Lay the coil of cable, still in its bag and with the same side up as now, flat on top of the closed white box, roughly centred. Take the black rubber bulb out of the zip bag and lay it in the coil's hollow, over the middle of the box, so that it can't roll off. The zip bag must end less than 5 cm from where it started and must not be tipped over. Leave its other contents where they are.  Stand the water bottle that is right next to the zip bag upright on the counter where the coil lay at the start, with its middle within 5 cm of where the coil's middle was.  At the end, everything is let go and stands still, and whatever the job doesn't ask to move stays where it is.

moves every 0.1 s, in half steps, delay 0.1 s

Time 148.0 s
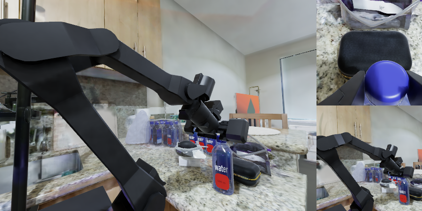C498 R555528354565558550561500421027

R500504500500502500528
R498506499499500502527
R498506499499500502506
R497506500
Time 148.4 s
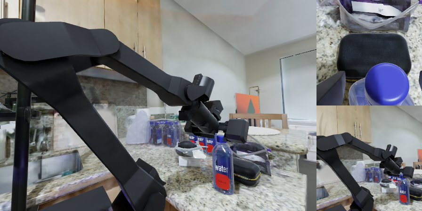C498 R555528354566557549561499421056

R498506499
R498504499
hold
hold
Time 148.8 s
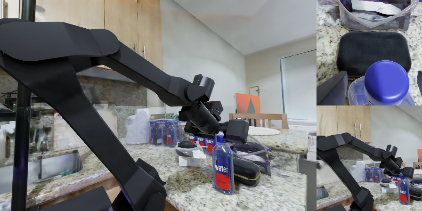C498 R555529354565558549561499421054

R494492495500500500508
R489482491500500500508
R486476489500500500505
R484476488
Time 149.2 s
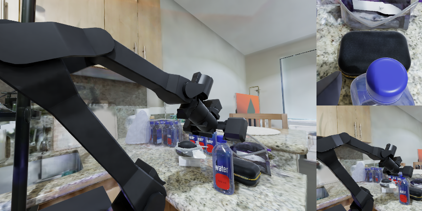C498 R553527353565558549561499421063

R487480490
R487480490500500500507
R487478490500500500507
R486476489500500500505
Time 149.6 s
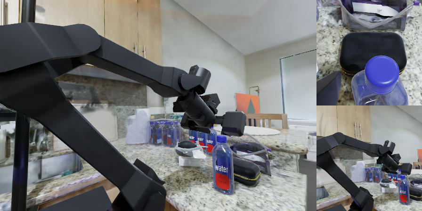C498 R551523351565558549561499421067

R485476490
R486482492
R494488495
hold
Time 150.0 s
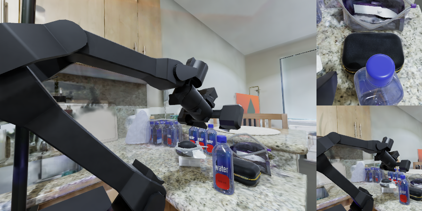C498 R548519349565558549561499421070

hold
hold
hold
hold
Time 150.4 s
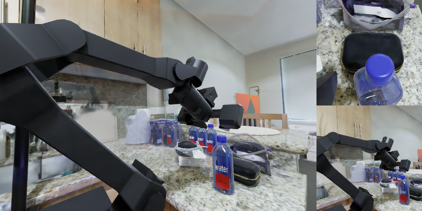C498 R548518349565558549561499421070

hold
hold
hold
hold
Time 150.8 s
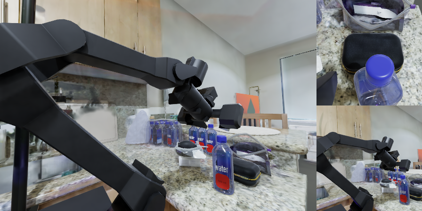C498 R548518349565558549561499421070

hold
hold
hold
hold
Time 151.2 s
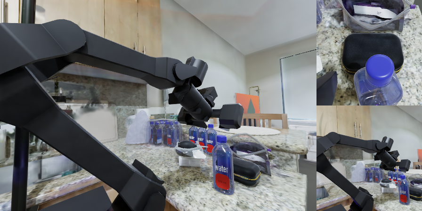C498 R548518349565558549561499421070

done
